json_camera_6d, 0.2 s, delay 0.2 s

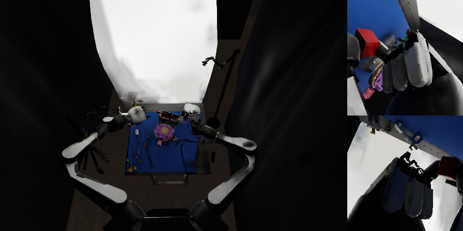R 50 19 1313, -81 10 57, -30 77 -56, 18, tips 47 96 65, 49 51 71, 27 75 4, 40 74 -11, 54 71 -26. L -213 41 1298, 26 64 73, 88 -47 10, 19, tips 31 -97 70, 28 -54 73, 13 -73 13, 26 -76 -3, 41 -77 -15. Camera 1206, 0 -53 -85
{"right": {"position": [0.050, 0.019, 1.313], "rotation": [0.496, 0.631, 0.596, -0.303, 0.769, -0.563], "gripper": 0.018, "thumb": [0.047, 0.096, 0.065], "index": [0.049, 0.051, 0.071], "middle": [0.027, 0.075, 0.004], "ring": [0.040, 0.074, -0.011], "little": [0.054, 0.071, -0.026]}, "left": {"position": [-0.213, 0.041, 1.298], "rotation": [-0.409, -0.609, 0.680, 0.876, -0.471, 0.105], "gripper": 0.019, "thumb": [0.031, -0.097, 0.070], "index": [0.028, -0.054, 0.073], "middle": [0.013, -0.073, 0.013], "ring": [0.026, -0.076, -0.003], "little": [0.041, -0.077, -0.015]}}

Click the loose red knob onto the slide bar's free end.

{"right": {"position": [0.050, 0.019, 1.313], "rotation": [0.496, 0.631, 0.596, -0.302, 0.769, -0.563], "gripper": 0.000, "thumb": [0.047, 0.096, 0.065], "index": [0.049, 0.051, 0.071], "middle": [0.027, 0.075, 0.004], "ring": [0.040, 0.074, -0.011], "little": [0.054, 0.071, -0.026]}, "left": {"position": [-0.199, -0.004, 1.319], "rotation": [-0.580, -0.513, 0.633, 0.751, -0.638, 0.171], "gripper": 0.000, "thumb": [0.031, -0.097, 0.070], "index": [0.028, -0.053, 0.073], "middle": [0.013, -0.073, 0.013], "ring": [0.026, -0.076, -0.003], "little": [0.041, -0.077, -0.015]}}
